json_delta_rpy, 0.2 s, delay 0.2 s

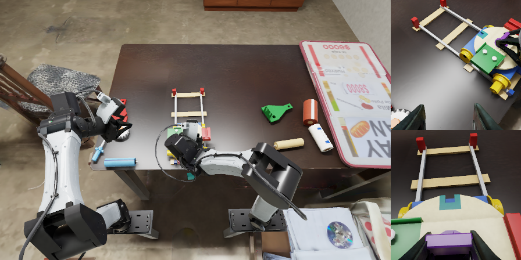R 325 4 109, 89 -1 -46, -2 -100 -1, 31. L 291 227 247, 55 -56 -62, -71 -70 0, 41. Camera -98 -2 843, 51 -2 -86, -2 -100 2

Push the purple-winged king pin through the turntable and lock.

{"right": {"grip": 0.57}, "left": {"position": {"x": 2.3, "y": 1.8, "z": 0.0}, "rotation": {"roll": -0.3, "pitch": 1.6, "yaw": 1.4}, "grip": 0.26}}
